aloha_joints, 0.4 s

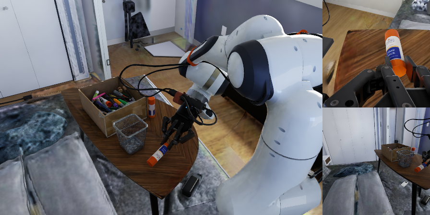R joints -26 0 2 -137 43 90 31, 365 30 59, -21 84 -49, 97 25 1, 26. Camera -141 433 739, 63 -47 -62, -59 -80 1
[-0.458, -0.004, 0.027, -2.394, 0.751, 1.569, 0.538, 0.29]

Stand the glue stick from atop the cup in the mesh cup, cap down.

[-0.396, -0.358, 0.153, -2.345, 0.651, 1.641, 0.949, 0.00]
